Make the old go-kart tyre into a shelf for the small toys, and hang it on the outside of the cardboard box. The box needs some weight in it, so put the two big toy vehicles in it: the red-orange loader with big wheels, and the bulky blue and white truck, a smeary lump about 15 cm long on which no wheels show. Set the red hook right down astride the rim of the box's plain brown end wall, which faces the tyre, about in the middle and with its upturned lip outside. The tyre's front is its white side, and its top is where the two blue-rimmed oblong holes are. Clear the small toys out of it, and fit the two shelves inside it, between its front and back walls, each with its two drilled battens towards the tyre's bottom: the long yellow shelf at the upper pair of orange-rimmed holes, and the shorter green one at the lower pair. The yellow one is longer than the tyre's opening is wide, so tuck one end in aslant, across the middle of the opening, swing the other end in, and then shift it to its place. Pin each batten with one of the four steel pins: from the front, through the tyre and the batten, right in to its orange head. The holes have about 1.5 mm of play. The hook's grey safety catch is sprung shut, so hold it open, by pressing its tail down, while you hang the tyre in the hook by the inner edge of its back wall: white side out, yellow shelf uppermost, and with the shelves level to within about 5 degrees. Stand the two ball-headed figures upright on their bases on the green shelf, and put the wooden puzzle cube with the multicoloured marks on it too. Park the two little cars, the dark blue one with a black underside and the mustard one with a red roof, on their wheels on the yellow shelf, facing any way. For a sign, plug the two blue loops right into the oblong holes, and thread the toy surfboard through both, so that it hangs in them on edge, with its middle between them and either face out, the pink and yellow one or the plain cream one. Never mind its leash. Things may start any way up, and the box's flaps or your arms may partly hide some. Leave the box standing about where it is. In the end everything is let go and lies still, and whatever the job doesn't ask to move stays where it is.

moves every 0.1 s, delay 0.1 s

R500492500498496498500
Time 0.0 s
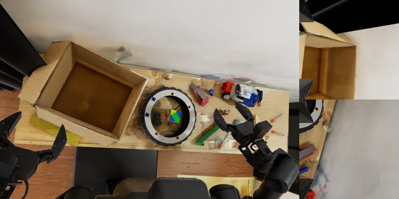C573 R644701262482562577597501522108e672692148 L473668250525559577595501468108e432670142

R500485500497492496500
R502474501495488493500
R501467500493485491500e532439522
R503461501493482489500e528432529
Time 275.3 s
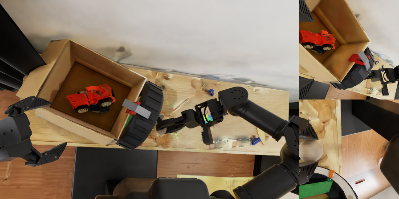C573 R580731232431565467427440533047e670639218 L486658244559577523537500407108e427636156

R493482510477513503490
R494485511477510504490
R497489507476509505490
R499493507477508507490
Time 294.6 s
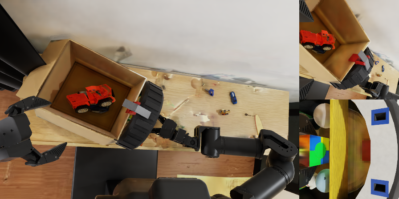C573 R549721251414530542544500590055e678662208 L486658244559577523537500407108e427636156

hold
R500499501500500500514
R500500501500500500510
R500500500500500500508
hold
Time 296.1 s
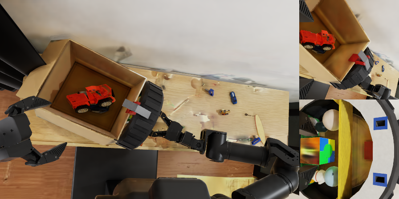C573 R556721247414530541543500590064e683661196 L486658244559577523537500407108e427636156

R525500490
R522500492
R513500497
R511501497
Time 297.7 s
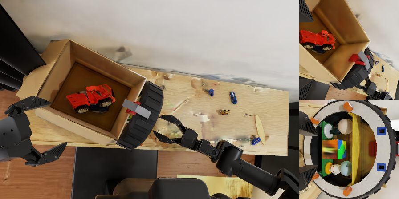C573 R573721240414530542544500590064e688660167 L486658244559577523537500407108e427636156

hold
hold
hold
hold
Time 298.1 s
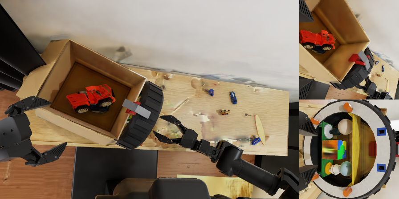C573 R573721240414530542544500590064e688659168 L486658244559577523537500407108e427636156

R507501501502497498500
R513501502504494495500
R523501505507491491500
R529500505509489489500
R539500509511486486500
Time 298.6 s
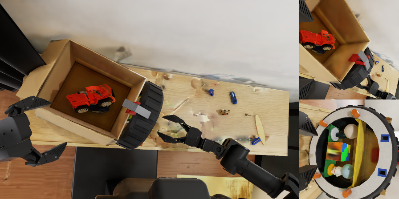C573 R578722239412535533532491594064e687658163 L486658244559577523537500407108e427636156

R545501509513483484500
R548500512514483483500
R548500511514483483500
R547499510514482483500e502492510
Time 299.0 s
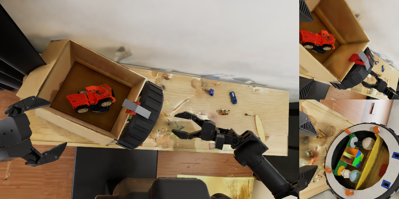C573 R596723241415550518502470595064e687657159 L486658244559577523537500407108e427636156

R547501510514482482500e503492514
R547502508513481482500
R547502507513481483500
R547500509513482483500
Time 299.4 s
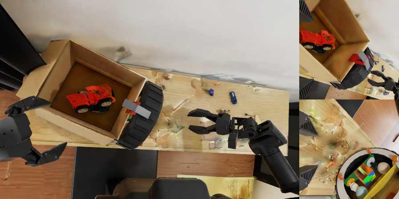C573 R615723243427568506467456583064e688655164 L486658244559577523537500407108e427636156

R546500509513482483500
R546500510514481483500
R546500509513481483500
R546500509513481483500
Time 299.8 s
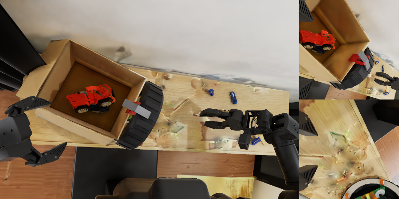C573 R634724245445583502434455560064e688654170 L486658244559577523537500407108e427636156

R546499509513481483500
R546499509513482483500
R546499509514482483500
R545498509514481483500
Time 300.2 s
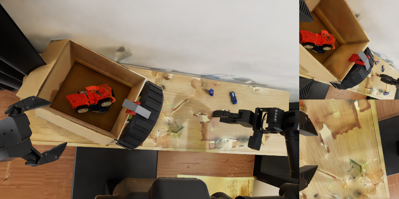C573 R653725247466594506411466530064e688653176 L486658244559577523537500407108e427636156

R545497509513481483500
R541496509512483485500
R536496508511484486500
R529496506510487489500
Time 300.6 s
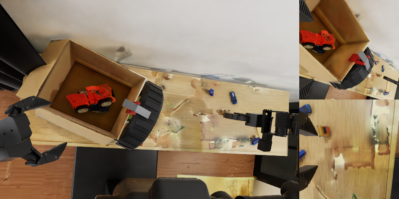C573 R671726250486598516401486500064e688651176 L486658244559577523537500407108e427636156

R522496505508490491500
R515497503505493493500
R509498502504494496500
R506500501502497498500e500495492
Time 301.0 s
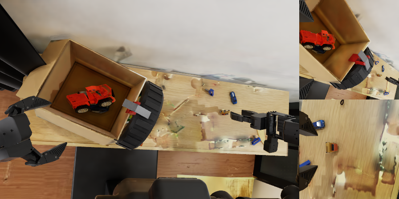C573 R680725252494597524401498486064e688651172 L486658244559577523537500407108e427636156

R504500500501499498500e500494495
R501502498
R501502498
hold
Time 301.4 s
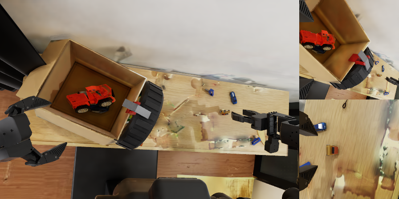C573 R681725252496597526401500484064e688650170 L486658244559577523537500407108e427636156

hold
hold
R500515503
R499530505500501500500
R498525500
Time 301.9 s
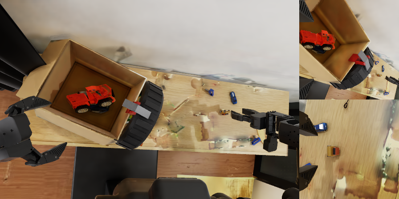C573 R681726253496596527401501484064e688650170 L486658244559577523537500407108e427636156

R499524501499501500500
R500530506
R500530502499501500500
R499522500
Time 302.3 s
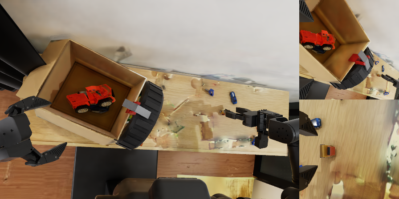C573 R681739255496596527401500486064e688651172 L486658244559577523537500407108e427636156

R500516501
R500515502
R500509501499500500460
R500504499499500500460
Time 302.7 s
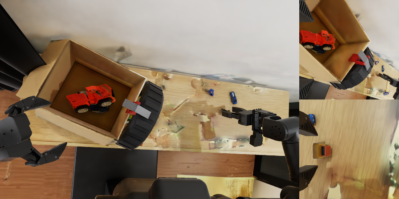C573 R681744256496596527401500486064e688652173 L486658244559577523537500407108e427636156

R501501499500500500460
R500501499500500500464
R500501499500500500472
R500501499500500500472
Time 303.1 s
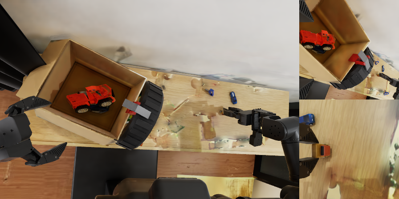C573 R681745256496596526401500486030e688652173 L486658244559577523537500407108e427636156

R500501499500500500472
R500486499
R500471499
R500461504
R500461504
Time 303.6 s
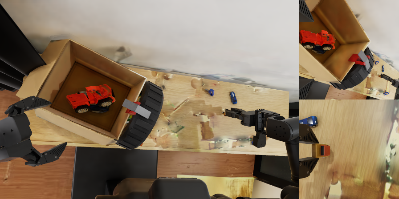C573 R680738255496597525401500486030e688651173 L486658244559577523537500407108e427636156

R501476504
R501491504
hold
hold
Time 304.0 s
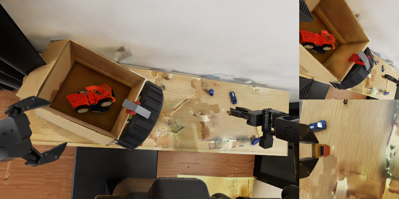C573 R681731256496596526401500486030e688651173 L486658244559577523537500407108e427636156

R495498499498503502490
R489497499496505504490
R483495499495508508490
R479494498493510510490
R474493496490513513490
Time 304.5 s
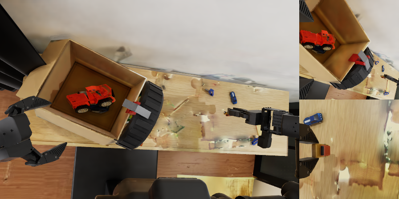C573 R675729255490597521401491495030e688651177 L486658244559577523537500407108e427636156

R467492496488516516490
R466493494487518517490
R464493493486518517490
R464494492486518517490
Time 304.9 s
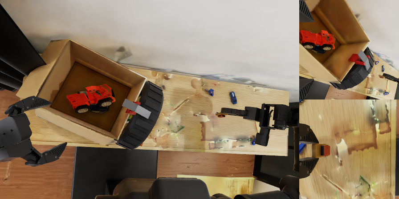C573 R660724254470595509407469521030e687652182 L486658244559577523537500407108e427636156

R462494492486518517490
R462493490486517518490
R462492490486517518490
R462492491486517517490
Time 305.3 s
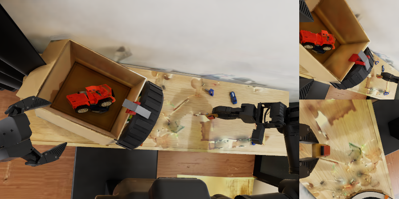C573 R644720252447585503428454551030e688654179 L486658244559577523537500407108e427636156

R461492490486517517490
R460491491486517518490
R460491491486517518490
R460491491486517518490
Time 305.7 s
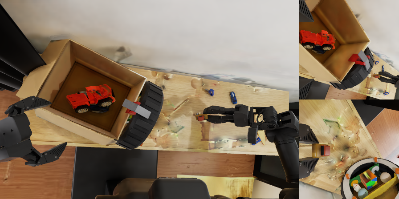C573 R628715250428569504457451576030e688653171 L486658244559577523537500407108e427636156

R460491490486517518490e499489481
R461491490486517518490e499487483
R461493489486517517490
R460492489486517518490
